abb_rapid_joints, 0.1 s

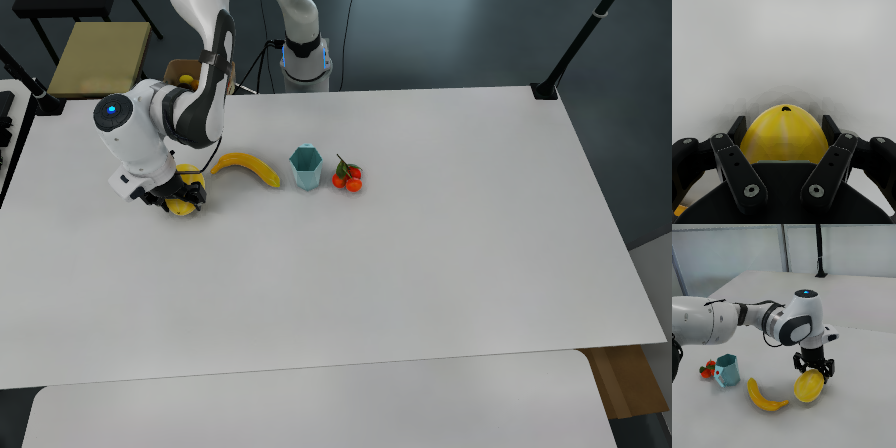R joints -16 38 -4 -81 2 120 -26, 685 -237 28, 0 0 -100, 10 -100 0, 76. Camera 1104 154 856, -43 0 -90, -5 100 2
MoveAbsJ [-16.2,37.8,-3.8,-81.2,2.4,120.5,-25.7], vmax, fine, tool0;
g_MoveTo 75.7;

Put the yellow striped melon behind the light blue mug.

MoveAbsJ [-16.2,35.7,-3.8,-79.3,2.2,116.3,-25.6], vmax, fine, tool0;
g_MoveTo 35.2;
